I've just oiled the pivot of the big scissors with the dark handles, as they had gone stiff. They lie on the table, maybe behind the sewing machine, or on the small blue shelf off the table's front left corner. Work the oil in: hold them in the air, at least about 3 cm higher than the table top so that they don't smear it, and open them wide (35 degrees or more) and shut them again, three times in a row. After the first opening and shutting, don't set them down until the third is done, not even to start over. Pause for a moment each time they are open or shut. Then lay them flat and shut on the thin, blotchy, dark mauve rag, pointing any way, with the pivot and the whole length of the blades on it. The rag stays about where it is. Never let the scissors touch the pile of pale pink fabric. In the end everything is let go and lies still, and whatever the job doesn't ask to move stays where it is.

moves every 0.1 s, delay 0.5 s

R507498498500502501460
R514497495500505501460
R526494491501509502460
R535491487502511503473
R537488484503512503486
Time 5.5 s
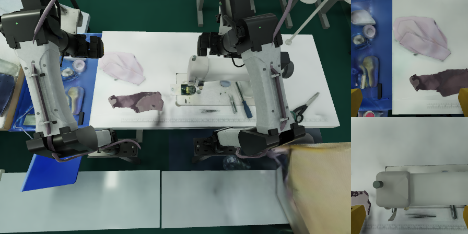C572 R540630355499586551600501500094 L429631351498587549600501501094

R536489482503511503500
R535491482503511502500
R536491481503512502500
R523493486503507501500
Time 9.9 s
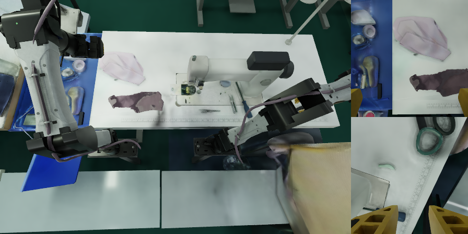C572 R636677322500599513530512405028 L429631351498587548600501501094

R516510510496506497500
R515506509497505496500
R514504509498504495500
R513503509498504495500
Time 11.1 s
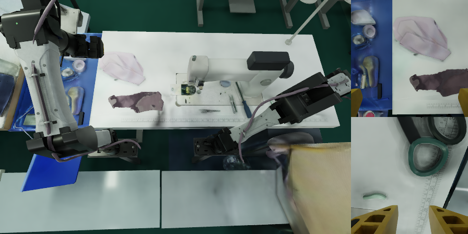C572 R640695326494600500515500401028 L429631351498587548600501501094

R511496507500500495500
R509496505500500496500
R505498502
R503500501
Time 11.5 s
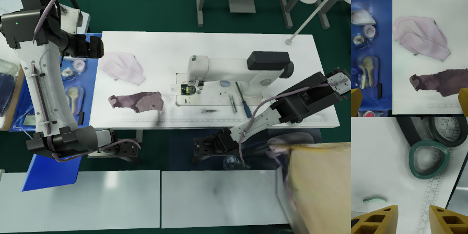C572 R641695327494600499514499401028 L429631351498587548600501501094

hold
hold
hold
hold
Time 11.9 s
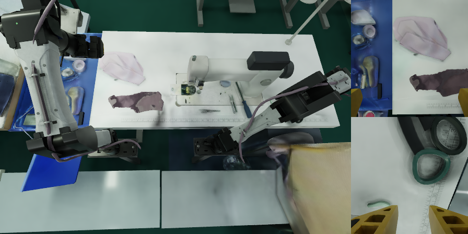C572 R643694328498600499514499401028 L429631351498587548600501501094

hold
R501502500
R503504500
R503506500
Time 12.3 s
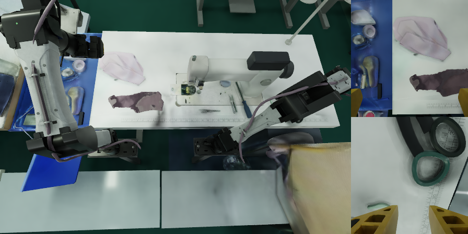C572 R644695329499600498514499401028 L429631351498587548600501501094

R503508499
R503508499500501501500
R503507498
R503507498
R504507498
R504506497
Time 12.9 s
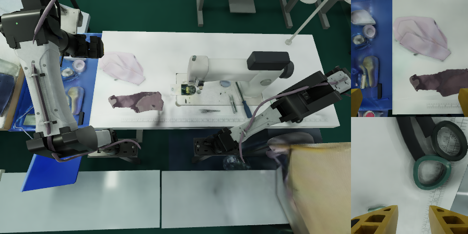C572 R645696329499600499514499401028 L429631351498587548600501501094

R504507497
R505507496
R505507496
R504507496
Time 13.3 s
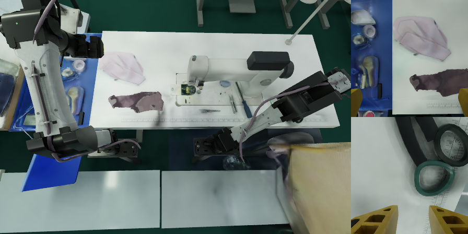C572 R646698329499600498514499401028 L429631351498587548600501501094

R504507497
R504507496500501500500
R505508496
R504508495
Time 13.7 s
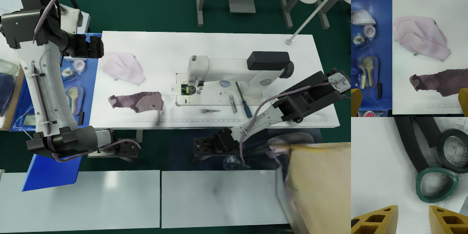C572 R647700330499600498514499401028 L429631351498587548600501501094

R504508495
R503508494
R503508494
R501508494
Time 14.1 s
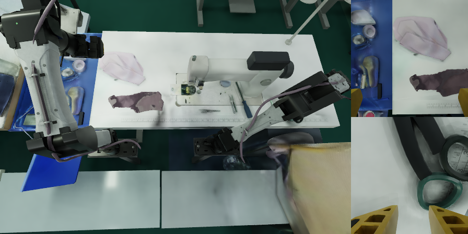C572 R648703331499600499514499401028 L429631351498587548600501501094

R499510493
R498512492
R496513491499502503500
R494515490499502504500
